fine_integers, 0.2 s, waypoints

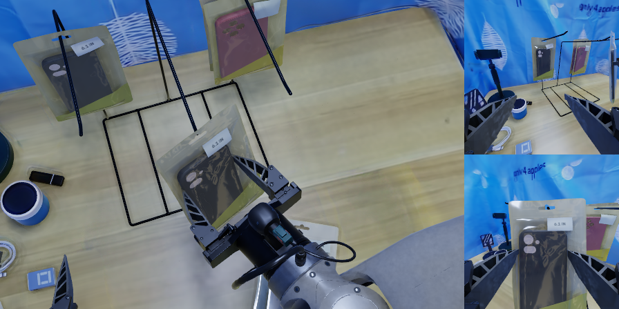R 346 30 223, 85 50 -14, 51 -86 0, 75. L 277 269 183, 96 -18 -22, -19 -98 0, 81. Camera 103 37 859, 39 -6 -92, -14 -99 0
34576,2987,22347,-20663,-5602,-17982,7496,27668,26935,18330,23519,-2178,18820,8150

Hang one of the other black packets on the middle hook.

34929,2961,22278,-20651,-5583,-17989,3468,27675,26963,18345,23518,-2159,18831,8260
